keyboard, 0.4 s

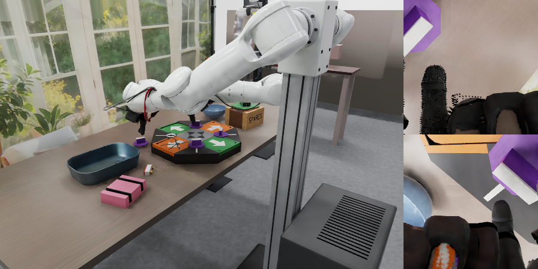R -33 471 1334, 0 100 1, 3 1 -100, 34, tips -12 -133 195, 1 -162 191, 0 -131 118, 8 -123 102, 20 -127 101. L -262 486 1215, 5 99 -12, -39 12 91, 28, tips -30 142 190, -14 168 184, -19 132 96, -3 134 89, 8 132 78. Camera 550, 0 38 92, 100 0 0

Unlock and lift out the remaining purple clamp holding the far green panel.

R> f11 w2 z3 L> z2
